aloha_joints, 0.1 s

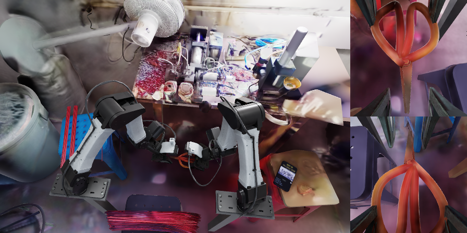R joints 23 131 30 31 -38 -58, 211 -109 -125, 0 66 -75, 100 -3 -2, 71. L joints -43 137 47 29 33 42, 212 -12 -130, -8 -67 -74, -100 7 4, 42. Camera -192 -46 838, 55 3 -83, 10 -99 3
[-0.751, 2.389, 0.815, 0.500, 0.573, 0.727, 0.43, 0.396, 2.293, 0.520, 0.539, -0.658, -1.013, 0.72]

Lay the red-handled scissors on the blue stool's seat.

[-0.766, 2.388, 0.824, 0.523, 0.556, 0.700, 0.43, 0.396, 2.293, 0.519, 0.539, -0.658, -1.013, 0.31]
